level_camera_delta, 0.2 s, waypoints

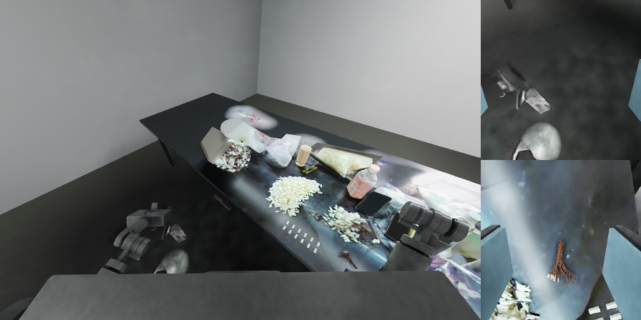R 503 650 130, 5 100 -8, -88 1 -47, 51. L -417 728 411, -5 66 75, 100 4 3, 82. Base. Camera 800, -1 68 73, 100 1 0

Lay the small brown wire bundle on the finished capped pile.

R497505507500501499499 L500500500500500500500 B500500500
